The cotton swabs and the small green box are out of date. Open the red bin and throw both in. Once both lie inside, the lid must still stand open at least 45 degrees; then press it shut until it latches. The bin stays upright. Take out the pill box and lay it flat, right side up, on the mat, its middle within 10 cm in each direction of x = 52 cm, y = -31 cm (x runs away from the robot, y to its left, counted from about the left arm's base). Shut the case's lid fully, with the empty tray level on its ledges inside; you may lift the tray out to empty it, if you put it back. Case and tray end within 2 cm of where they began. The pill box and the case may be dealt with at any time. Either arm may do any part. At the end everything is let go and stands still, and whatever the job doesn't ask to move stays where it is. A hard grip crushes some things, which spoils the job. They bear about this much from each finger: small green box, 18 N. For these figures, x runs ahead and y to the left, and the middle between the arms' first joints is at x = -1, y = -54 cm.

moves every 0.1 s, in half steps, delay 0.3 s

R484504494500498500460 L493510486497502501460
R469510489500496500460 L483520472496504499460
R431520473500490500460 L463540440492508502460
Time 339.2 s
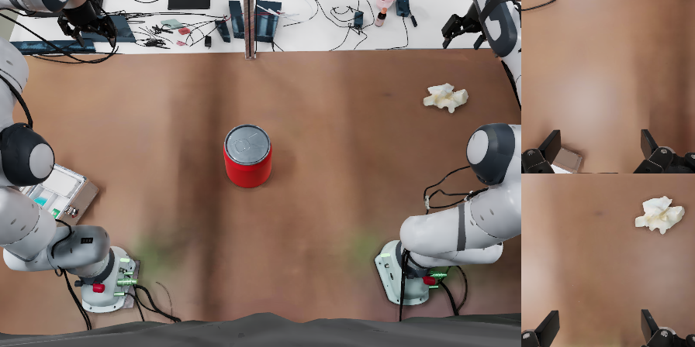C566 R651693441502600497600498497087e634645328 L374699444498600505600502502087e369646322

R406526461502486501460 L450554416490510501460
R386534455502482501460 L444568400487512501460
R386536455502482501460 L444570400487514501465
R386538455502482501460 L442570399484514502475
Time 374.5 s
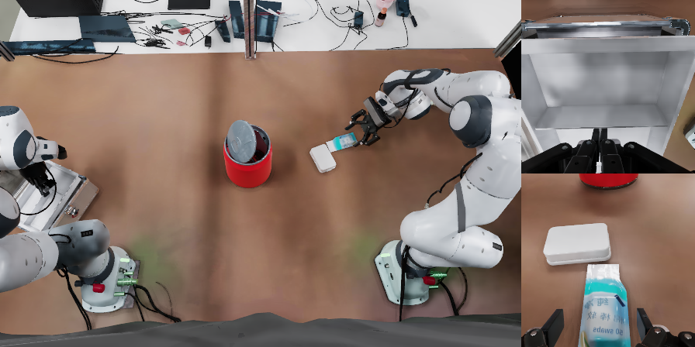C566 R593804425433570476468501595080e642666360 L314775348489593465592496460003e367641284

R499506504 L501518503484500509497
R498498506 L501514506487500506497
R498498503 L499504504
L497494501
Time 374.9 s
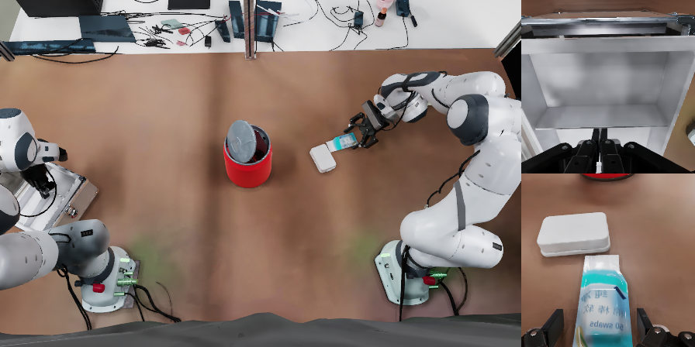C566 R593809425433570476468501595080e643669363 L314778347487592463592497460003e366641286

hold
L504502501
hold
hold
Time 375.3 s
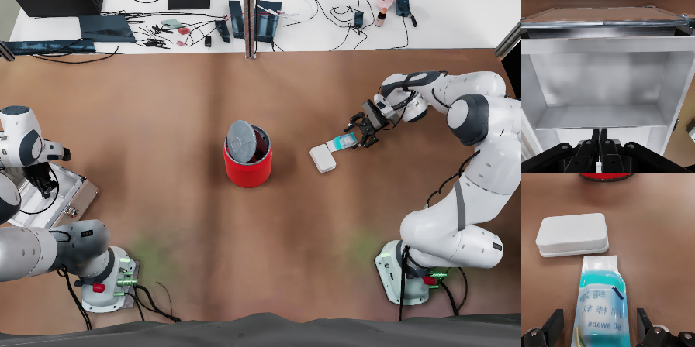C566 R593808426432570477468501595080e643669363 L313779347485590459592497460003e365641291

hold
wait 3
R500500500500500500460 L499508502
R500500500500500500460 L499518502
R500500500500500500460 L500524500
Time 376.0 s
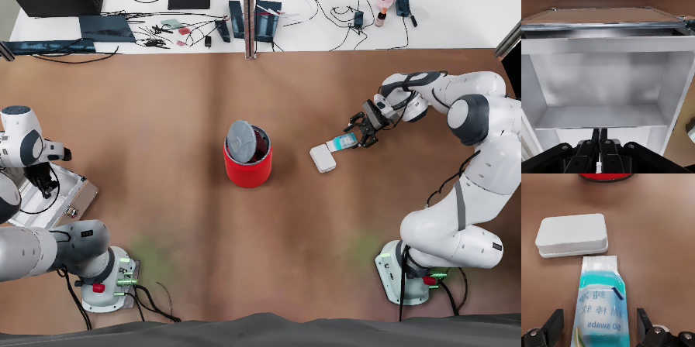C566 R593808426432570477469501595080e643669363 L314779347486590459592497460003e365641291

R500500500500500500460 L500522500
R500482500500500500460 L498516499
R500468500500500500460 L496514499
R492424497501500498460 L496508499
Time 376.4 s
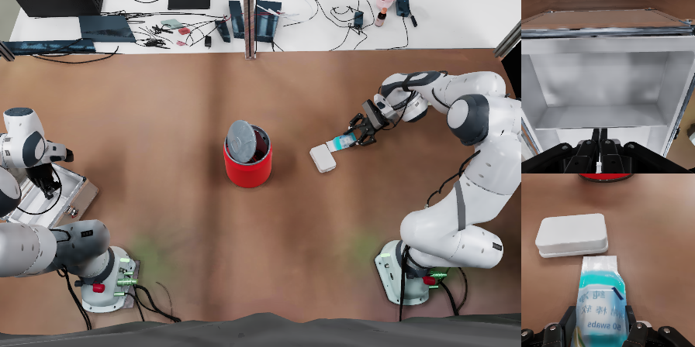C566 R593808426432570477469501595054e643669362 L314782348486590459592496460003e364641294

R486394493501500496460 L497502498
R453386483503498488490
R429400477508496481490
R405420470508494477490
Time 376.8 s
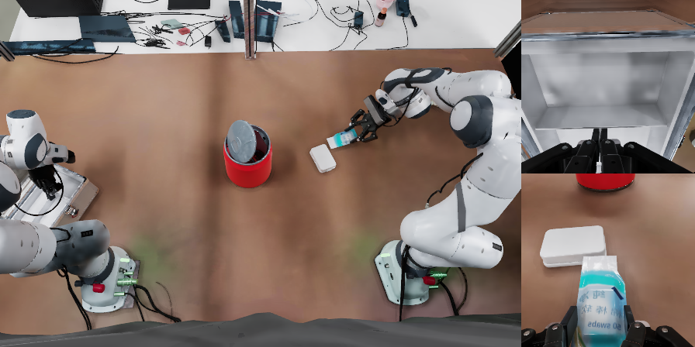C566 R592798426432570477469500595053e641664358 L314785348486590459592496460003e363641296

R403424472509494475490
R408424475508494477490
R408426475509494475490
R408426475509494475490
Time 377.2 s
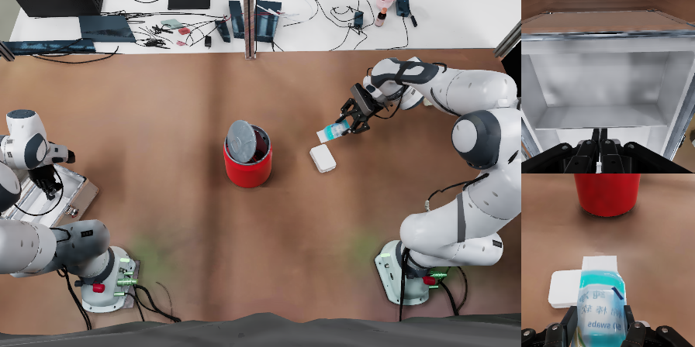C566 R575778422442579479465499594053e631651342 L314784348486590459592496460003e363641296

R406422476509496475490
R406422478508496477490
R409424478509494475490
R408422479509494475490
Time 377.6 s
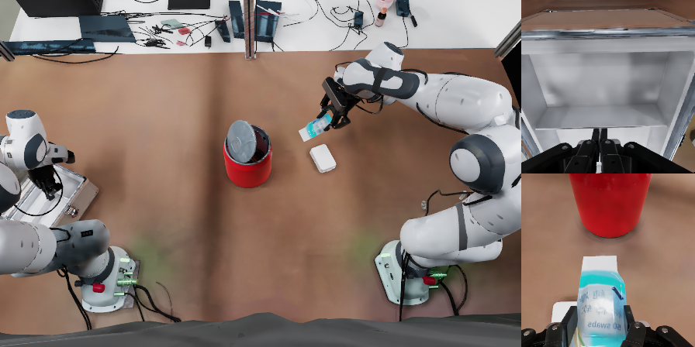C566 R555762417457589483461499592053e623646330 L314784348486590459592497460003e363641296

R406422478509494475490
R406422478508496477490
R406426483508496477490
R414456481506496480490
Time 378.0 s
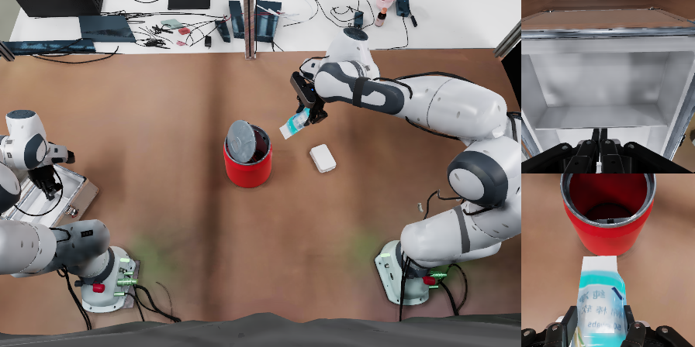C566 R535745412473596488456499590053e618645325 L314784348486590459592497460003e363641296

R421486478506498484490
R440532479503500492490
R451550479
R458558479
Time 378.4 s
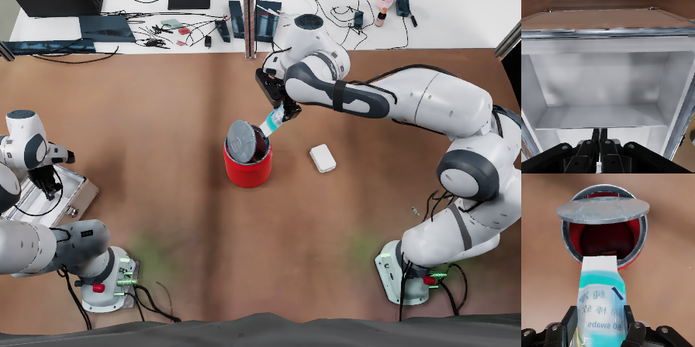C566 R515733407487599493453500588053e612648331 L314784348486590459592497460003e363641296

R457560478
R463546480
R473534489
R491514499
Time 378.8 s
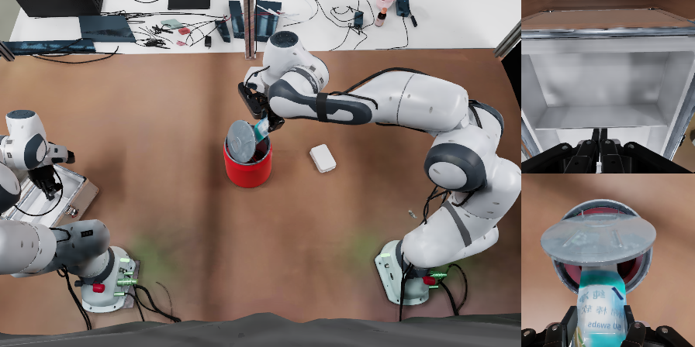C566 R505743402489599493453501588053e607652336 L314784348486590459592497460003e363641296

R497504501
hold
hold
hold
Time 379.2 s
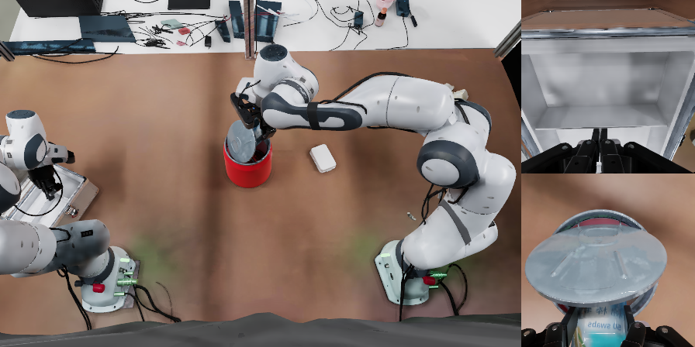C566 R500750399489599493453501588053e605654339 L314784348486590459592497460003e363641296

hold
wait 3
R502500501501498498515 L500500500500500500514
R502498501501498498515 L500500500500500500513
R503488502500500500515 L500484500502500501512
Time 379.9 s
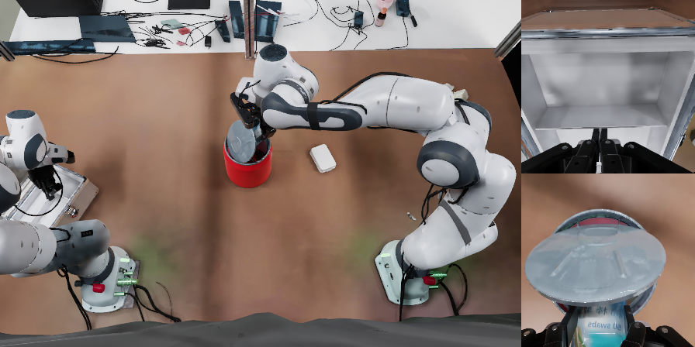C566 R500749399490599494453501588053e605654339 L314784348486590459592497460003e363641296

R505476503500500500509 L500468500
R511450505 L500426500
R512432503 L500398500502500501500
R501420498503500492500 L492374504
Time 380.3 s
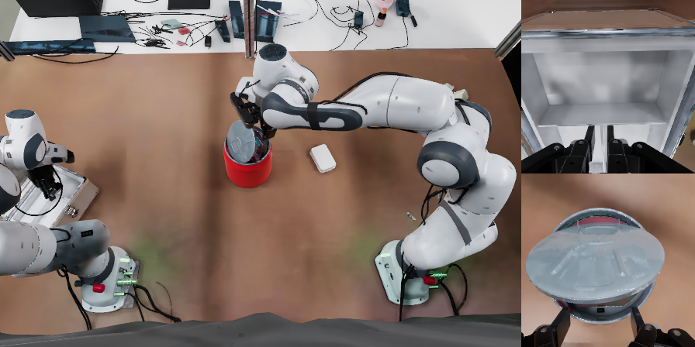C566 R500748400490599495453500588068e605654338 L314783348485590460592497460016e364641293

R486424488506500484500 L483374503
R477448487507500486500 L471378507
R482468495504500491500 L465380513
R498492506 L455384513
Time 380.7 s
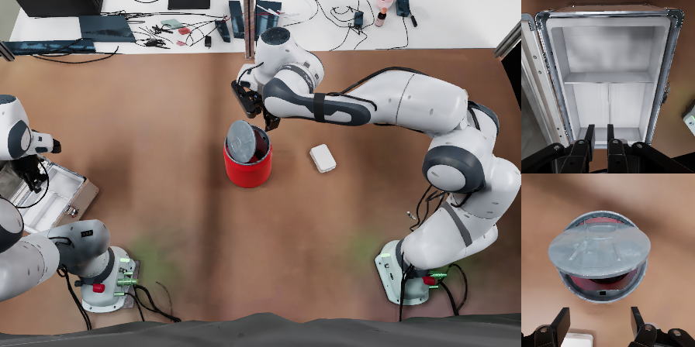C566 R502734400494600497453500588068e606652335 L312761348484591462592500460016e369642278

R498498503 L447390518
L420432531
L396468544
L382502551
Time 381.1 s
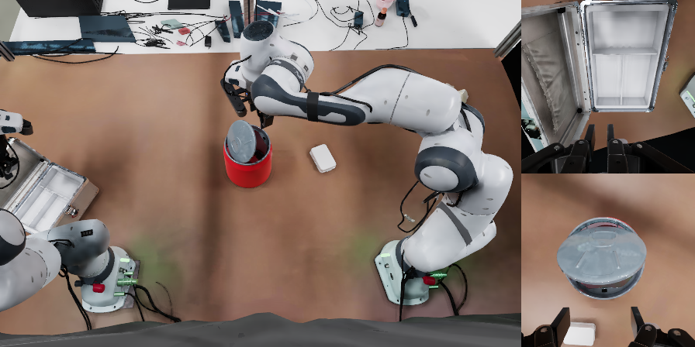C566 R499728399499600499453501588068e602654337 L303736350484591462592500460016e370643275

L385504550
L418522537
L447544525
L486570514
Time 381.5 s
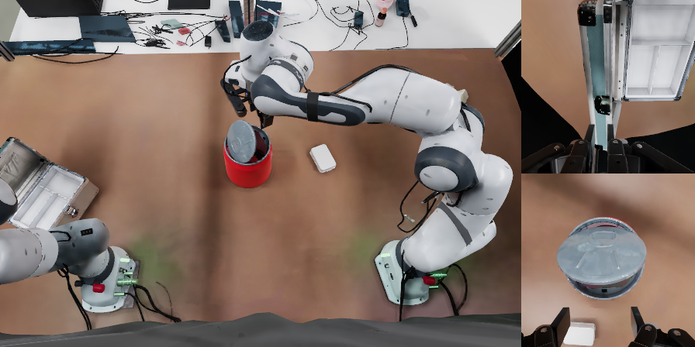C566 R499728399500600499453501588068e602654337 L281730358484591461592499461016e364641290

L500574507
L506564502
L503548502
L501520503
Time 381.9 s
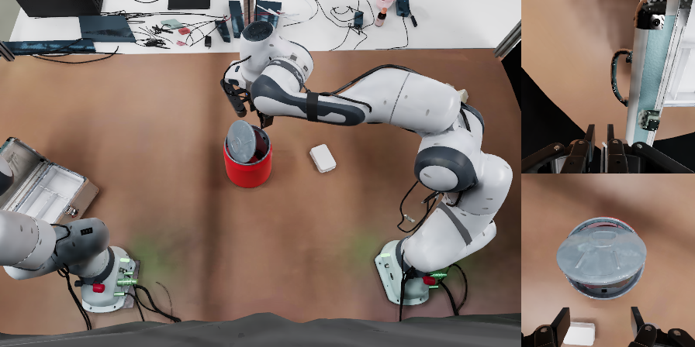C566 R499728399500600499453501588068e602654337 L272740362484590460592499460016e358642301

L501506503
hold
hold
hold
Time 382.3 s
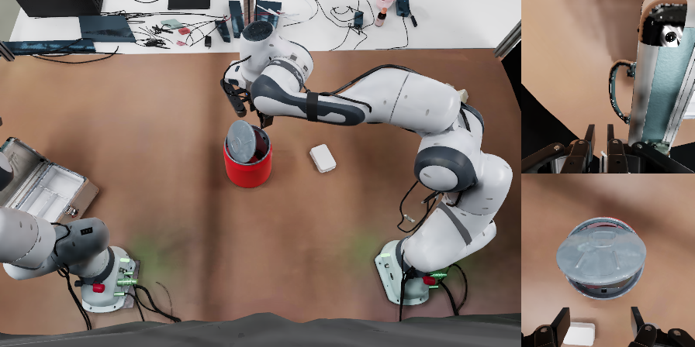C566 R499728399500600499453501588068e602655337 L272748362484591461592499460016e357642303

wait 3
R486500493500500500460 L514496497
R469500484500500500460 L526492491
R440506467500500500460 L540484483
R424510459500500500460 L543480478
R453538476500500500460 L549480477
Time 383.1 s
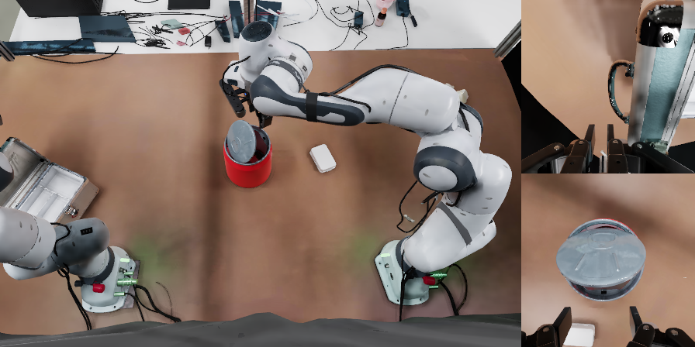C566 R497728398499600499453500588060e600655337 L273747362485591461592498460016e358642302

R496562499501500498466 L552480477
R540570527500502500476 L565488471
R553562528500500500486 L574494465
R554560524 L587512459
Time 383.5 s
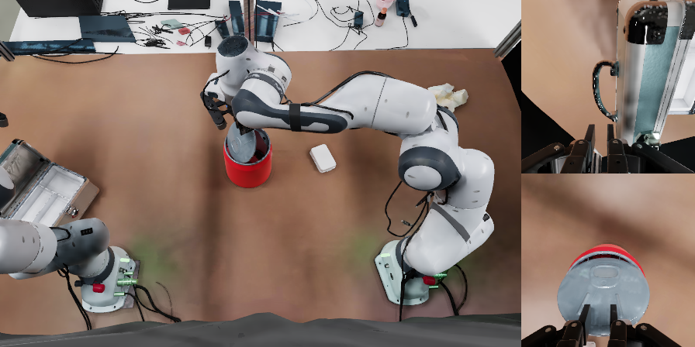C566 R486733392500600499453501588019e594660339 L282743358485591461592498460016e362641293

R546570521 L591524457
R532572514 L591542457
R524562511 L589550461
R512538503 L577558467
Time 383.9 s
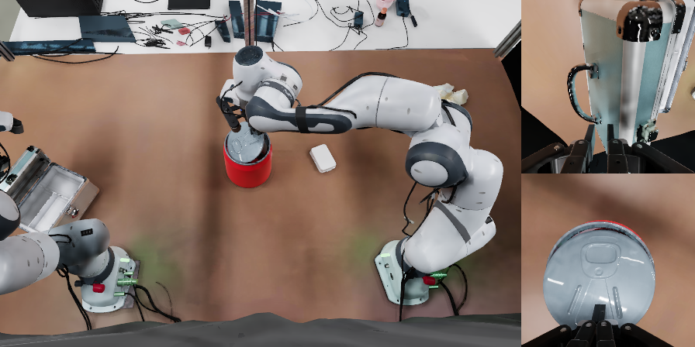C566 R496747398501600499453501588000e599658340 L297743351485591461592498460016e368642281

R506528502 L569562472
R503522502 L552564479
R502522501 L542562484
R502516501 L526550491
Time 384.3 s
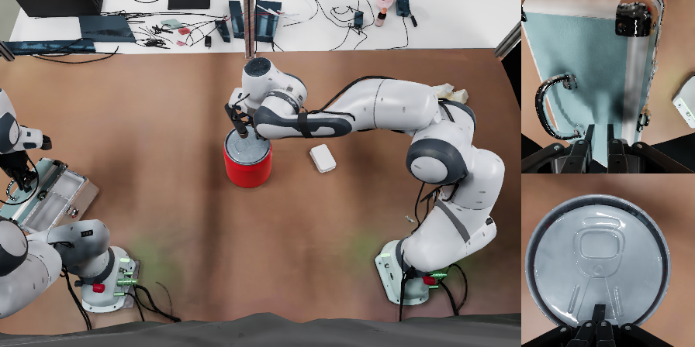C566 R500758399500600499453501588000e600658342 L314754343485590460592498460016e372644270

R502514501 L518540495
R502498501 L508528498
R502482501 L506522499
R502440501 L503510499
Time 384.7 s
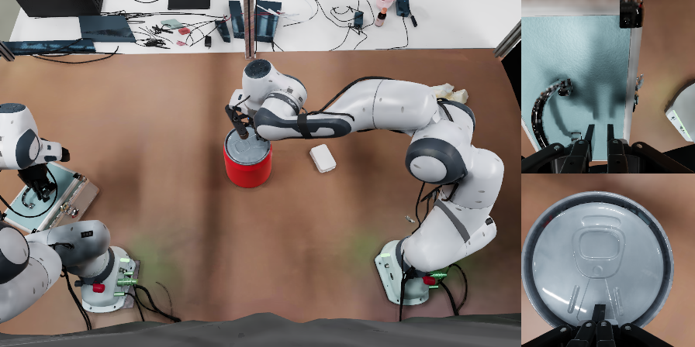C566 R500759399500600499453501588000e600658342 L322765340485591461592498460016e373645268

R504404498 L502504501
R503414495
R503450495
R501492498
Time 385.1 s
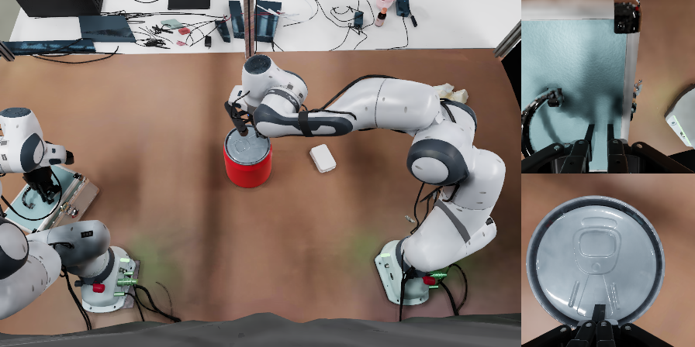C566 R500752400500600500453500588000e601657341 L323768340485591461592498460016e372644270

hold
hold
hold
hold
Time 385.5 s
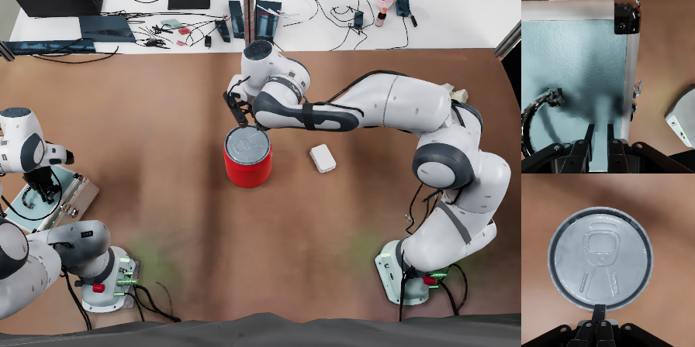C566 R500743400500600500453500588000e602655338 L323768340485591461592498460016e372644270

hold
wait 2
R514508500500508500540 L504486498500500500540
R526518501502516501540 L507472497500500500540
R554538502502536501540 L517434492500500500540
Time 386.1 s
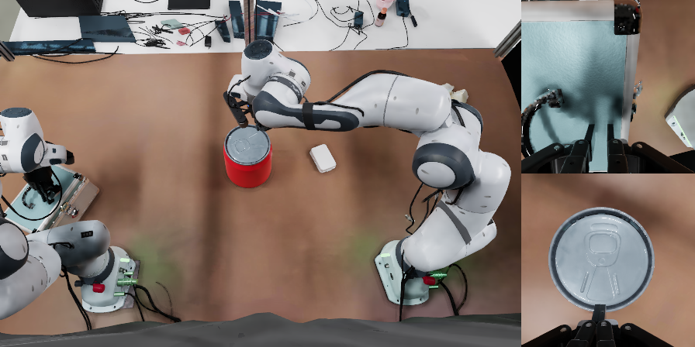C566 R500743399500600499453501588000e602655338 L323768340485591461592499460016e373644269

R574554501502550501540 L525406488500500500540
R588562501502556501540 L529392486500500500540
R585562499502558501540 L529398486499500497540
R580558498502558501540 L523430491499500497533
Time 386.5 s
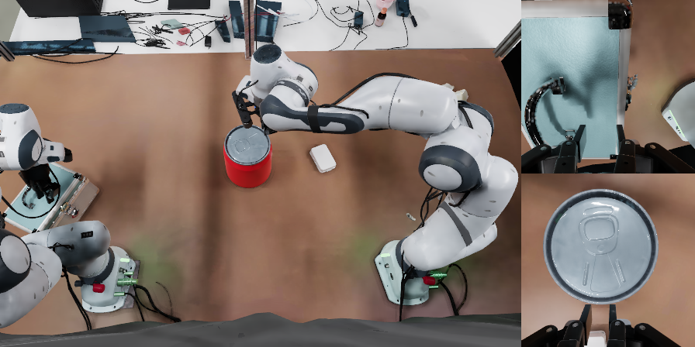C566 R508748400500600499471501596027e605652335 L325760339484591461592500460041e374647264

R579558500502558501536 L515454496499500497524
R579558500502558501527 L508484496498500499516
R579558500502558501517 L504496498498500499507
R577556501502558501507
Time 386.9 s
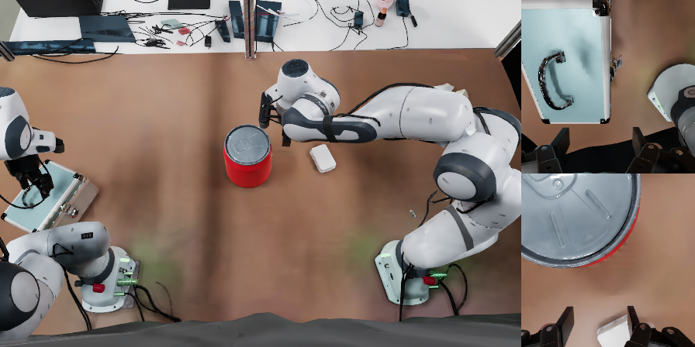C566 R526760400500600499514501599065e611648329 L329742337484591461592500460076e377652253

R581556501502558501500
R581558501502558501500
R583558502502558501500
R581558501502554501500
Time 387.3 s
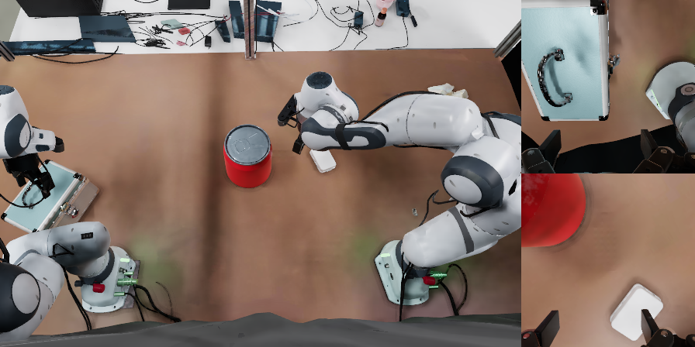C566 R544773400500600499555501583087e615646325 L330741337484590460592499460087e377652252

R581556501502552501500
R558542500502538501500
R535526502502524501500
R508510503500510500500
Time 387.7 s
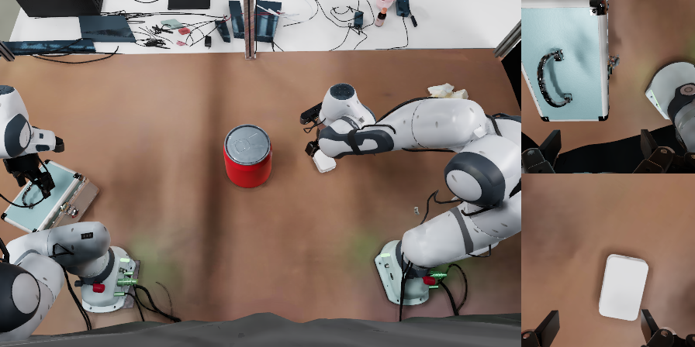C566 R562785400499600500585501553087e618645325 L330741337484590461592499460087e377652252

R501504503
R498500503
hold
hold
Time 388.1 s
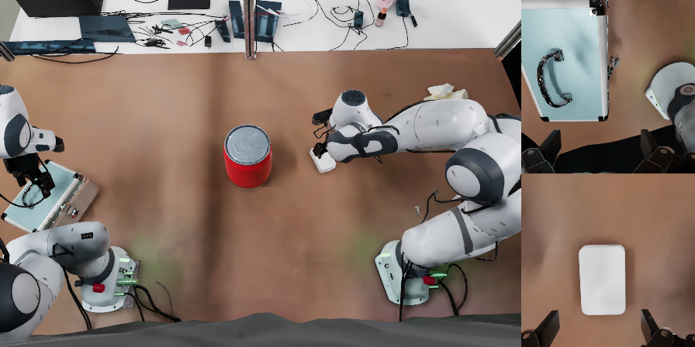C566 R568790400499600500592501539087e619645326 L330741337484591461592499460087e377652252

hold
R499520502
R499538502
R499562504
R499566504
R499560504
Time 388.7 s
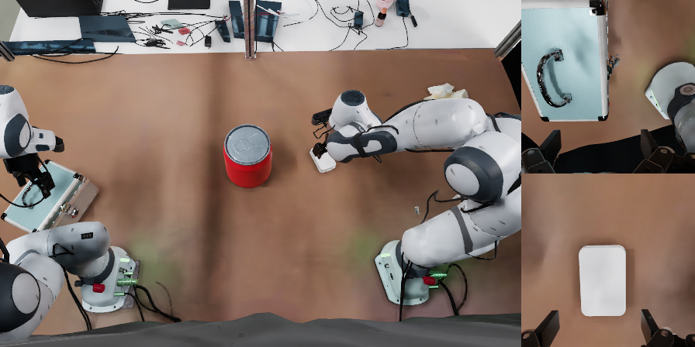C566 R568792400499600500592501539087e618646328 L330741337484590461592499460087e377652252

R498552503
R498542503
R498538503
R498520503
